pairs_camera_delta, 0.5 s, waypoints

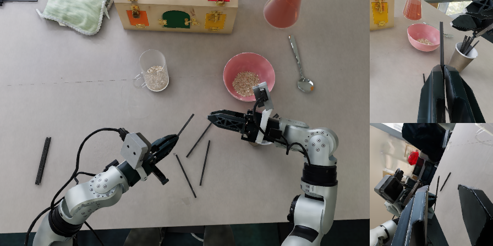R 61 -13 682, -96 -23 16, 20 -14 97, 28. L -25 34 697, 75 -56 36, 67 61 -43, 3. Camera 860, -1 -23 -97

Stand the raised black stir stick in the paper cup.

R: position x=-35 y=+3 z=+5 rotation rx=+0.1 ry=-0.3 rz=-0.1 grip=+1 | L: position x=+0 y=+0 z=+0 rotation rx=+0.0 ry=+0.0 rz=+0.1 grip=-3
